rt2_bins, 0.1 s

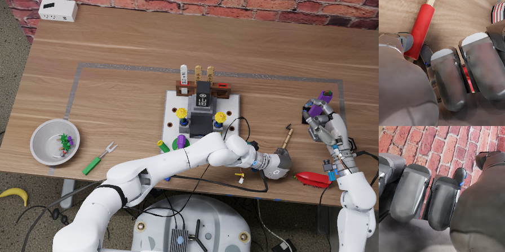R 505 -297 318, 37 90 24, -90 28 34, 21, tips -23 -148 238, -20 -175 237, -2 -142 143, 18 -144 136, 36 -150 126. L 440 -276 12, 66 -25 -70, -35 -94 0, 13, tips -42 152 228, -42 172 229, -14 143 136, 7 145 130, 26 151 122. Camera -9 -10 1352, 38 4 -92, 10 -100 0

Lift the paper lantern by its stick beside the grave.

0 128 128 128 128 128 128 194 128 128 128 128 128 128 128 128 128 128 128 128 128 128 128 127 128 132 128 128 128 255 128 128 128 128 128 128 128 128 128 128 128 128 128 128 128
